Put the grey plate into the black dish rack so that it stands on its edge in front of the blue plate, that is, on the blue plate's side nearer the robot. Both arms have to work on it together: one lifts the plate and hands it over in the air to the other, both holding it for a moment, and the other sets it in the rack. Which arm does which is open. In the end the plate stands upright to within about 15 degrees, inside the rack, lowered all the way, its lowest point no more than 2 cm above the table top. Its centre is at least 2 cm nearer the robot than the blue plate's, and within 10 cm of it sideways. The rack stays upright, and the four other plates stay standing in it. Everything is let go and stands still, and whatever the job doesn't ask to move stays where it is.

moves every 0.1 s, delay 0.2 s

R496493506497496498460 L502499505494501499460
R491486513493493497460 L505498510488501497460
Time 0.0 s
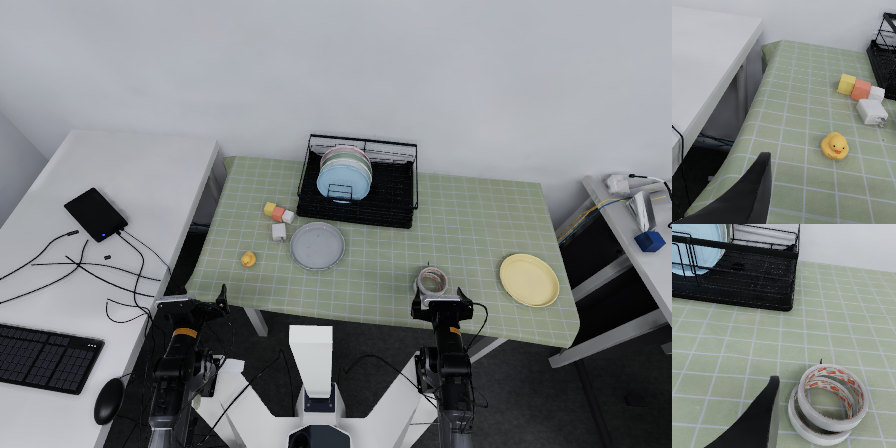C557 R572726341507537592599489497101 L419722343500534594599490503100

R484476521492489496460 L509494518486502496460
R480469526494488495466 L514490525486504495460
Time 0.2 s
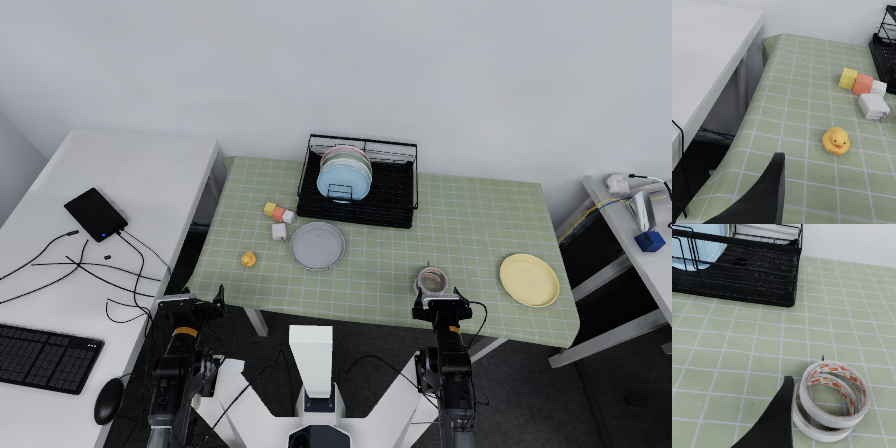C557 R571726341506541591599488499077 L419724344500539592599490504075

R481473524496489496479 L514490524489504495473
R479476524496490495493 L517493527489504495491
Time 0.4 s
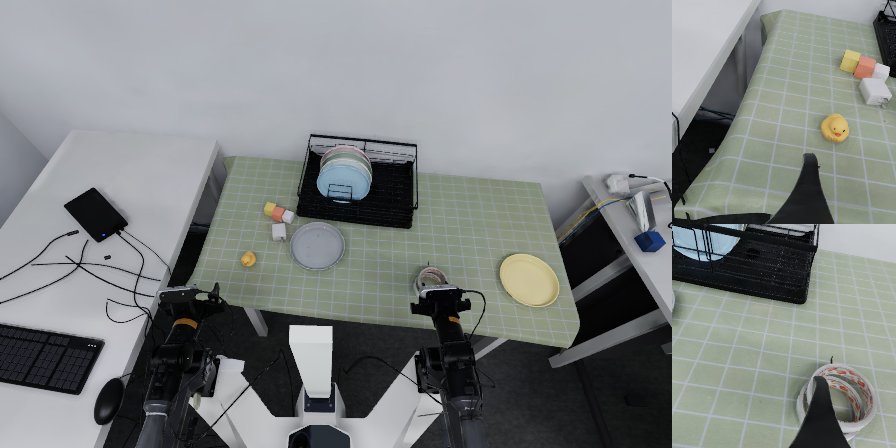C557 R569722344501546589599487506047 L420724346502548588599489504044

R476477526496490495500 L521496530488503495500
R476478525496491495500 L522497531488503495500
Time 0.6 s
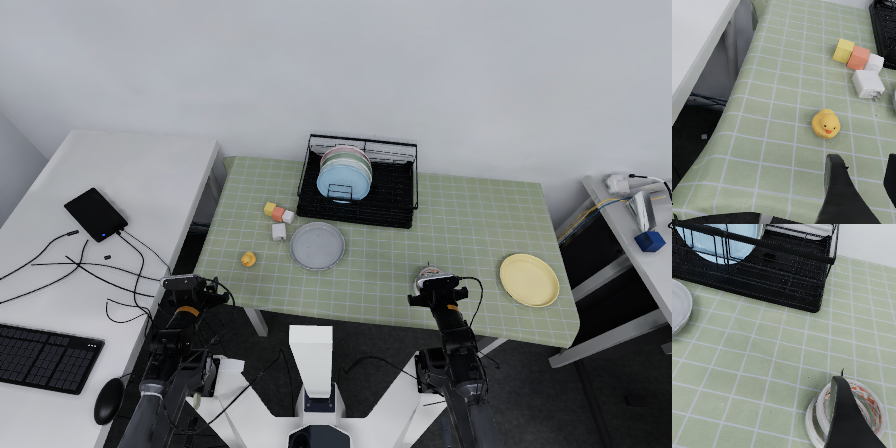C557 R565718348496549587598486513034 L422723350506555584599487502026

R476479525496492496500 L523500533489502495500
R477482524495494496500 L525504534489502496500
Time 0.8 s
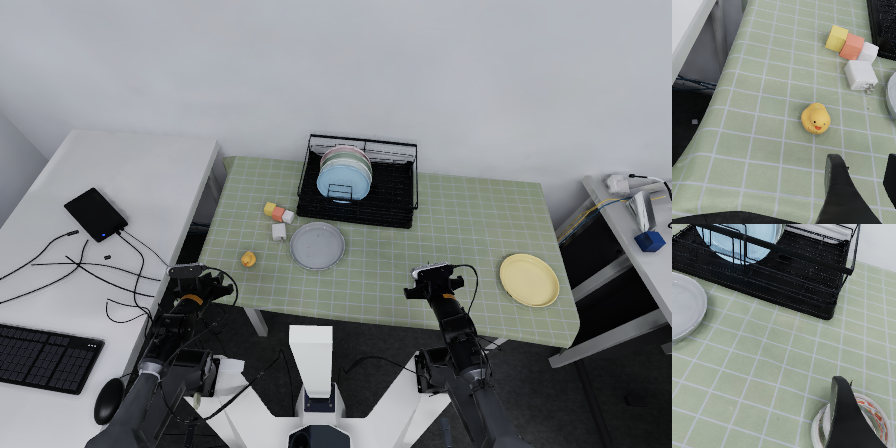C557 R561714352491552585597484520033 L425724354509561578599484501026

R477483524495493495500 L526506535488503496500
R475484524495493495500 L528509535489503496500
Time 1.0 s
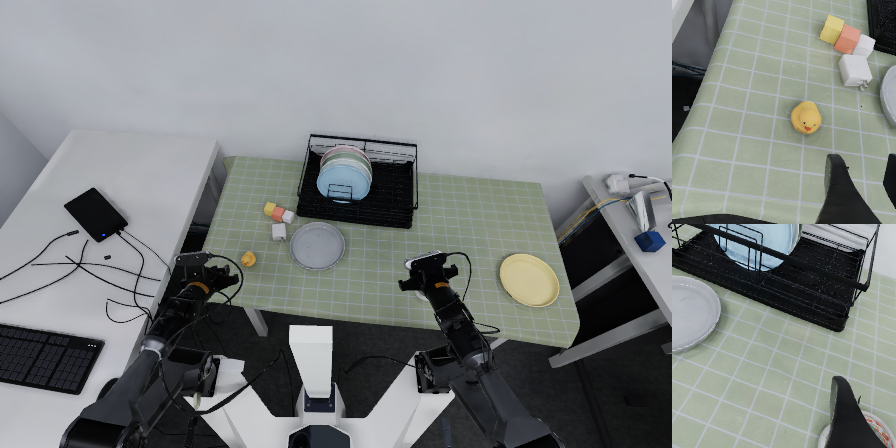C557 R557711356488554583595483525033 L429724359511567573598482501026

R474485524495493495500 L529512534489503496500
R472486523495493496500 L530515532488502496500
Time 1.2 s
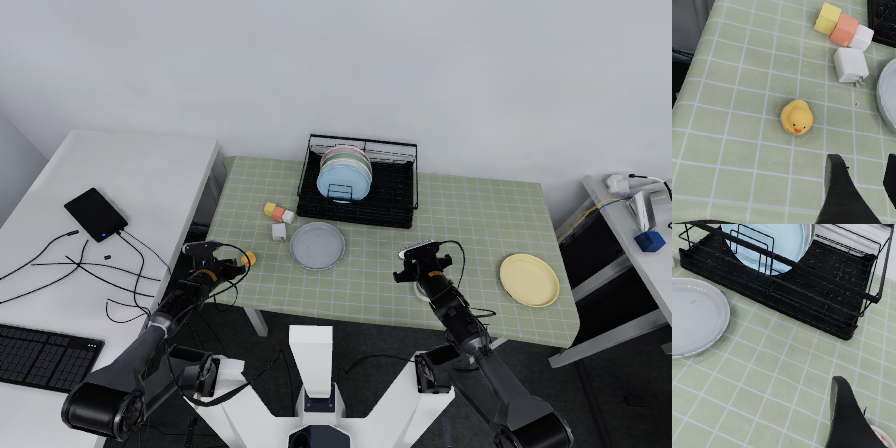C557 R553708360486557581594482529033 L433726365513572568598481501026

R472487523495493496500 L530516531488502496500
R471488522494493496500 L530519529488502496500
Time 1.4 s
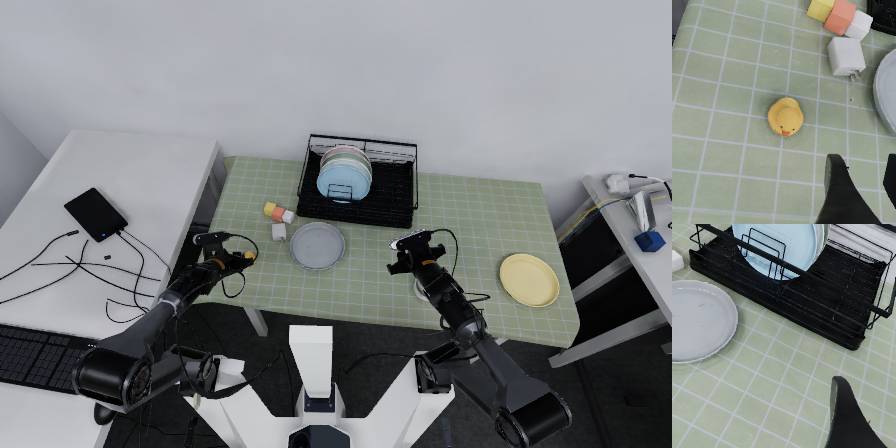C557 R549705364484559579592480534033 L437730370516577561598479501026

R470489521494494496500 L530522526487502496500
R469490521494494496500 L530525524486502496500
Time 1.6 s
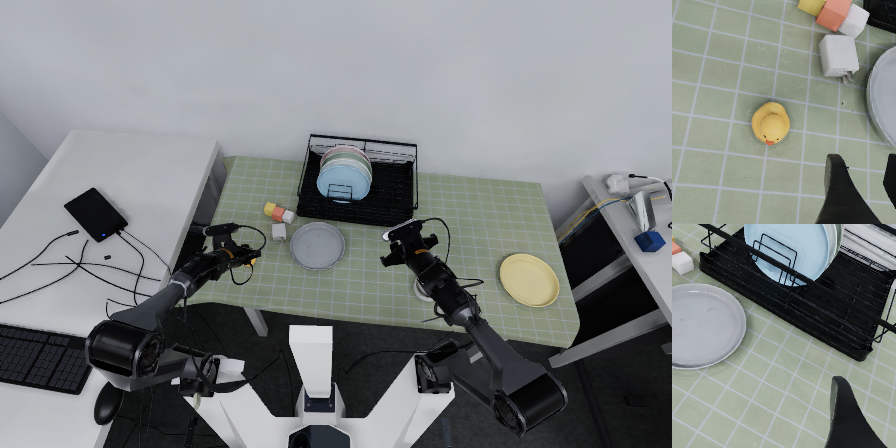C557 R544702368482562577590479538033 L442732375518581556597477502026

R469489521494493496500 L530526523486502496500
R469490520494493495500 L531527521486502496500
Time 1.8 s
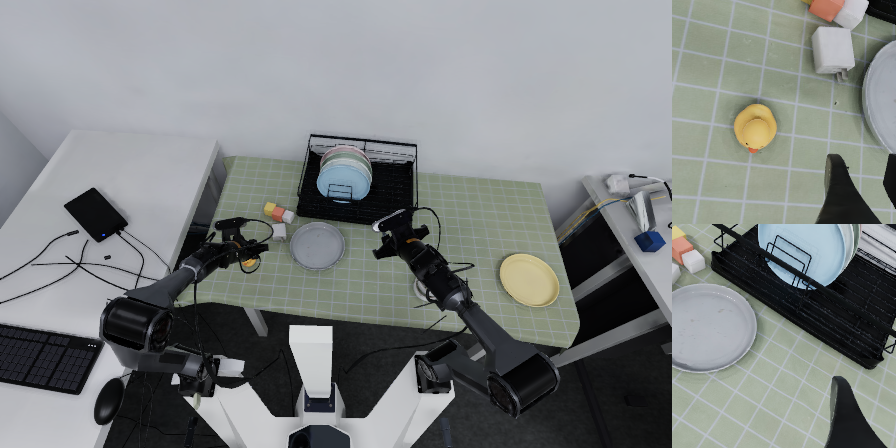C557 R539701372481565573588479542033 L446736379520584550597476503026

R467491520493492495500 L531527520485502496500
R466491520492491495500 L531528519484502495500
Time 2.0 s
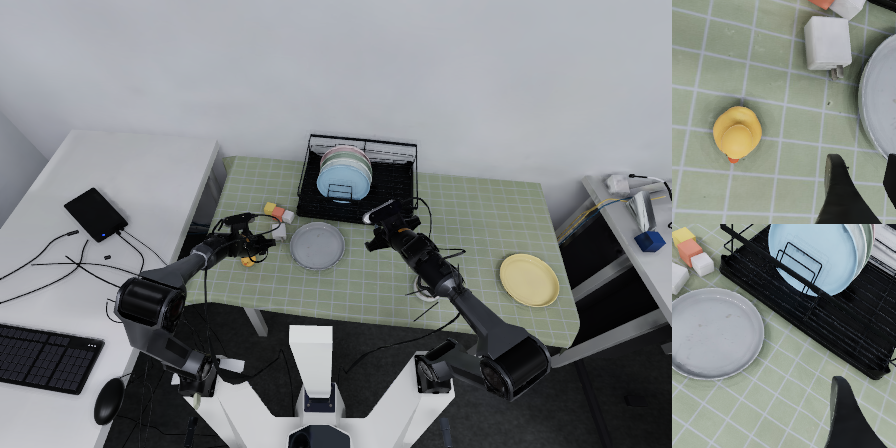C557 R534699376480568571586478546033 L451741383522588543597474504026

R469492519493492496500 L528526516485502495500
R472493516493492496500 L524522513485503495500
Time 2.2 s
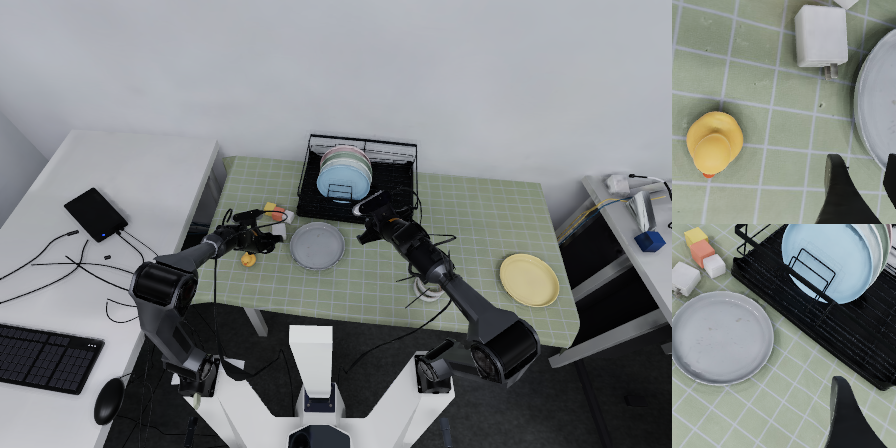C557 R528697380478571567584478550033 L455746387524590536596473505026

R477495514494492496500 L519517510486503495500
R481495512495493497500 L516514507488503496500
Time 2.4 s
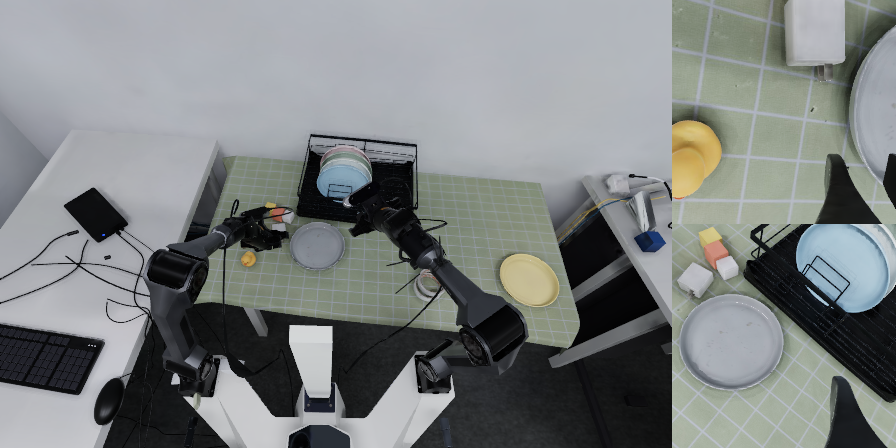C557 R523695383477574563581479555033 L459751390526592528595471507026

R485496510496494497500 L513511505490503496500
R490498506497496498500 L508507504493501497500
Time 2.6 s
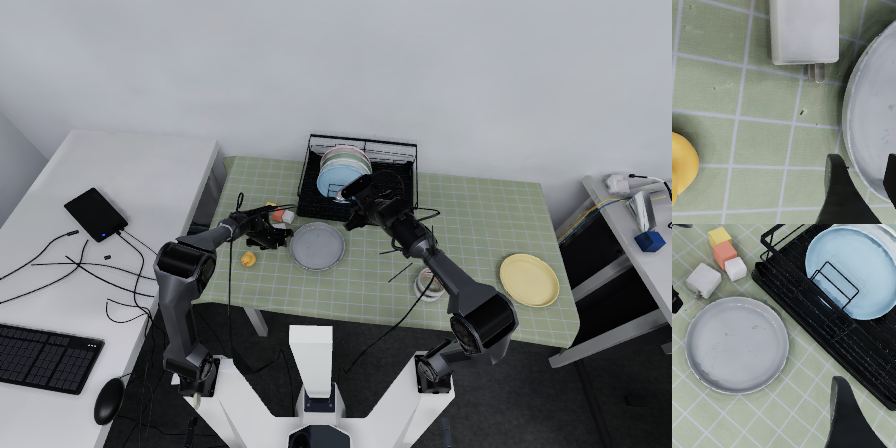C557 R519694386476576560578479559033 L462754391529594520595469507026

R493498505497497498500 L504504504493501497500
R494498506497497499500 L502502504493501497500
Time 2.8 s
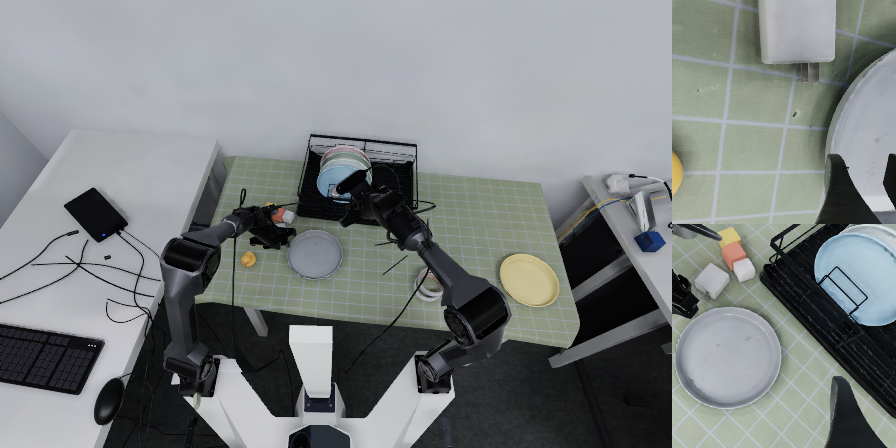C557 R517694387475578557576479562033 L464756392531594515595468507026

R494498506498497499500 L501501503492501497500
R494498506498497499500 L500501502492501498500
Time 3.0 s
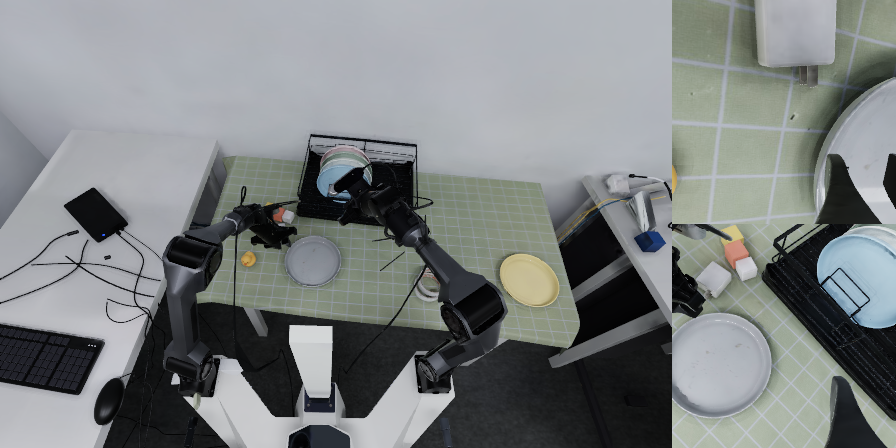C557 R516693388475579556575479563033 L465756393532594512594467508026

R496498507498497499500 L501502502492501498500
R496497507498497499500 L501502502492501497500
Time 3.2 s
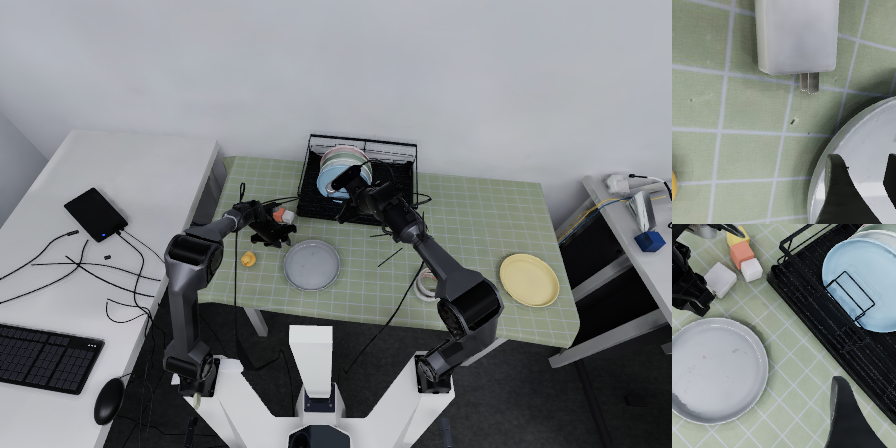C557 R514693389474580555573480565033 L465756394533594509594467509026

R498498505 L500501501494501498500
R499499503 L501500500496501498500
